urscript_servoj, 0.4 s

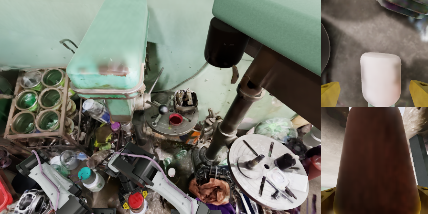R joints 61 147 85 -63 -19 22, 88 49 262, -55 -31 -77, 53 -85 -4, 79. L joints 52 175 48 45 -18 -65, 95 423 57, -16 29 -94, 88 48 0, 80. Camera -58 -57 1175, 63 -1 -77, 1 -100 2
servoj([1.0569, 2.5740, 1.4908, -1.0984, -0.3324, 0.3854]) # right
rq_move(41) # right
servoj([0.9058, 3.0505, 0.8440, 0.7783, -0.3109, -1.1421]) # left
rq_move(40) # left

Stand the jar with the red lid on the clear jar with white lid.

servoj([1.0561, 2.6138, 1.4930, -1.0517, -0.3333, 0.3837]) # right
rq_move(152) # right
servoj([0.9047, 3.1731, 0.9672, 0.8089, -0.3052, -1.1441]) # left
rq_move(43) # left
